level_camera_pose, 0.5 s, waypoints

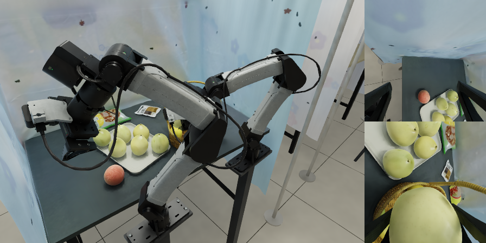R -17 552 801, -50 70 52, -24 -68 69, 72. L -283 355 437, -67 75 -1, -49 -43 76, 97. Camera 719, 0 58 82, 100 1 0
R496638450450570552476432569072 L429589359433575499451457576097

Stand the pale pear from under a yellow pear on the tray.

R480639439447569549430432519062
